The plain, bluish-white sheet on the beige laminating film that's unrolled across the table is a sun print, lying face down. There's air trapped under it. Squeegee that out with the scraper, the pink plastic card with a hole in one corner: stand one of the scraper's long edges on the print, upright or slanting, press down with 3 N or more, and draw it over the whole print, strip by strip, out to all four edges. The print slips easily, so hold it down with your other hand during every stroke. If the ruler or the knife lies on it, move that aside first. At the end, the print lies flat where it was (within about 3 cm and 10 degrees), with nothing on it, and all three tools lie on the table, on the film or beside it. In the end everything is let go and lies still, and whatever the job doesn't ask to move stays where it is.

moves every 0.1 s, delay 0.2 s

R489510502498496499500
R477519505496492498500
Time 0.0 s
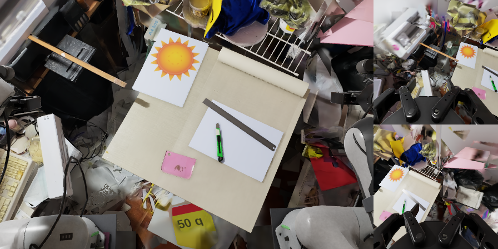C571 R610707342498589545600501503088e599657193 L390700336498587550600501502088e412658185

R468526507495489497500
R462530510494487496494
R461532511495486496494
R462531512495486497495
R462532512495486497500
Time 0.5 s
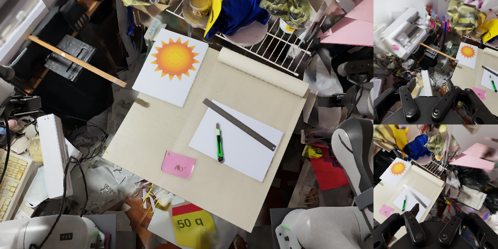C571 R600716342496592539599499513082e602653197 L390700336498587550600501502088e412658185

R462532512494486497500
R463532512494486497500
R462533512494486497494
R462533512494486497494
R463532513495486497494
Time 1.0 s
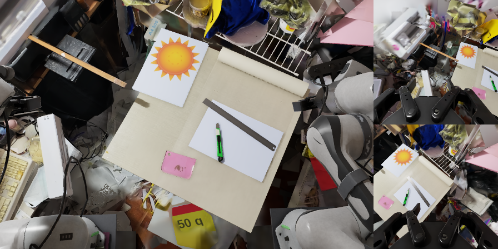C571 R587728345494595531596496529082e606644207 L390700336498587550600501502088e412658185

R463532513494486497495
R463532514494485497500
R463531515494486498500
R463533515494486498500
R464535515494486498500
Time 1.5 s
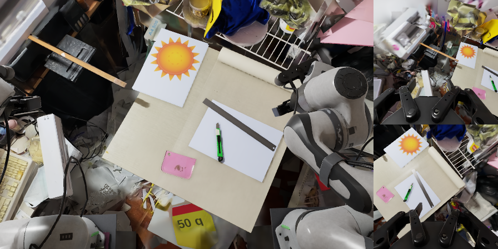C571 R575741346494597523589495545073e606636223 L390700336498587550600501502088e412658185

R465535515494486497500
R465537515494486497493
R465538515493486497493
R466538515494486498495
R468541514494486498500
